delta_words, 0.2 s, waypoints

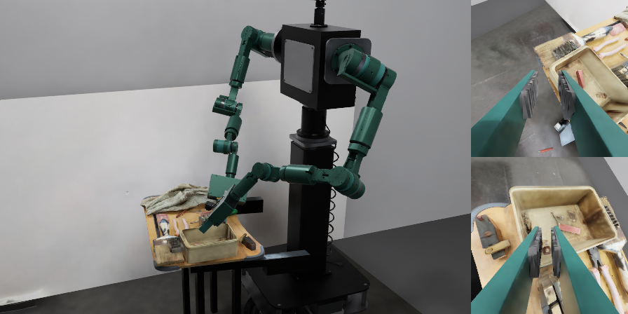R -48 863 1664, -16 77 -62, -98 -22 -3, 11. L -107 806 1498, -62 77 14, 23 0 97, 25. Camera 966, 0 34 94, 100 0 0

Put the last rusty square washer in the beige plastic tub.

R left 9 down 28 near 11 tipnear 1 ccw 1 tipleft 1 close 4 L near 3 tipaway 0 close 1
